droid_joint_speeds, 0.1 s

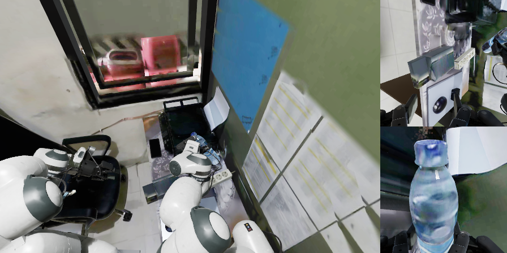R joints 112 44 -87 -142 -38 169 50, 559 -144 214, 71 -43 -56, 9 -74 67, 55. L joints -11 -8 43 -146 -44 106 45, 374 324 223, 8 -80 -59, 14 -58 80, 58. Camera -115 -54 1175, 66 0 -75, 2 -100 2

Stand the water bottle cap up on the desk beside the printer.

[-0.10, 0.45, 0.18, 0.00, 0.50, -0.10, 0.78, 0.83, 0.37, 1.08, -0.24, -0.32, -1.17, -0.57, 1.17, 0.37]
